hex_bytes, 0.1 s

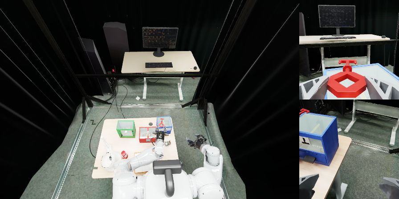R 352 1032 430, -27 57 77, 94 0 33, 79. L 102 1080 572, 15 5 99, 99 2 -15, 42. Camera 1274, -1 77 64, 100 1 0

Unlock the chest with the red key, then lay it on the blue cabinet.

8008008008008008000007F781881081D80C7F8FFF
